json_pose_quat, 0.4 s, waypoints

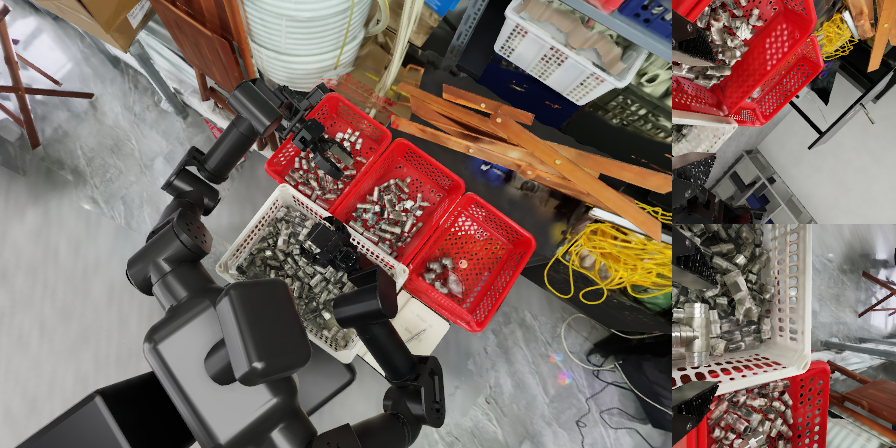R 270 160 146, -11 68 -73, 97 24 7, 58. L 435 228 215, 22 -94 -25, -65 -33 68, 49. Camera 198 -39 1254, 12 16 -98, 80 -60 0
{"right": {"position": [0.270, 0.160, 0.146], "rotation": [0.267, -0.563, -0.740, -0.254], "gripper": 0.058}, "left": {"position": [0.435, 0.228, 0.215], "rotation": [0.534, 0.760, -0.220, 0.297], "gripper": 0.049}}

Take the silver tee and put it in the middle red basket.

{"right": {"position": [0.369, 0.157, 0.194], "rotation": [0.176, -0.496, -0.724, -0.446], "gripper": 0.017}, "left": {"position": [0.435, 0.229, 0.215], "rotation": [0.531, 0.761, -0.224, 0.298], "gripper": 0.050}}
